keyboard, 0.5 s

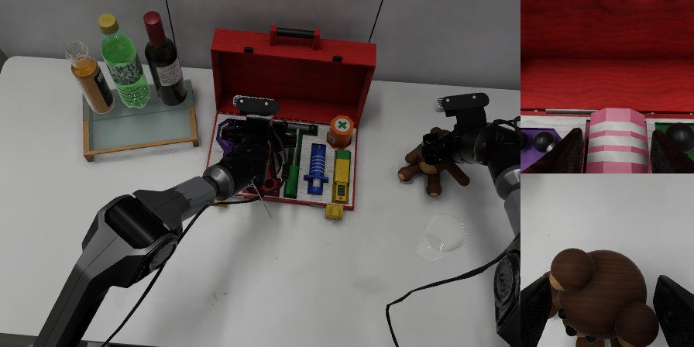R 346 856 464, -5 86 51, 99 -2 14, 67. L 6 923 542, 11 66 74, 99 -1 -13, 43. Camera 954, 0 91 42, 100 0 0

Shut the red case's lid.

R> r1 z2 L> x1
